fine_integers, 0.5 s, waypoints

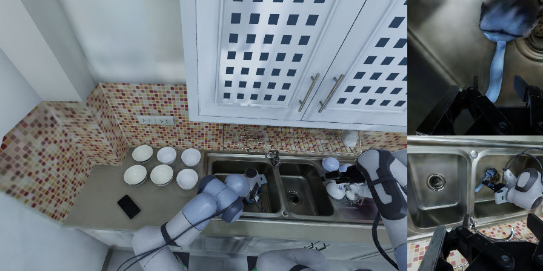R 339 -500 567, 24 33 -91, -8 94 32, 88. L 513 -281 63, 12 -27 -96, 55 82 -16, 58. Camera -105 68 1345, 67 3 -74, 5 -100 0
33882,-49997,56652,-578,28510,4901,8792,51275,-28052,6316,8312,28062,-3372,5846

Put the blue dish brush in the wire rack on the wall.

33875,-49992,56642,-579,28508,4897,8800,53151,-29512,1965,8120,27702,-2887,5769
